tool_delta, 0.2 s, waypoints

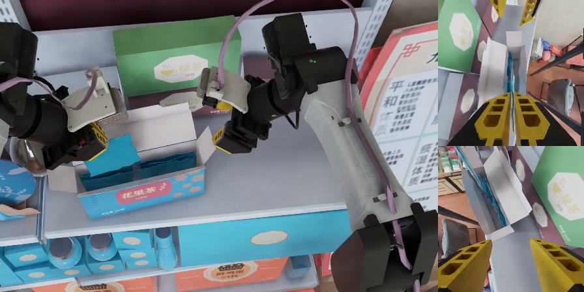R 31 665 438, -63 77 14, 13 -8 99, 59. L -156 619 369, 53 82 24, 35 4 -94, 4. Camera 856, 3 86 51, 100 -4 0

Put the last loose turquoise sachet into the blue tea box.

R484493502509493503490 L494507493504493509496
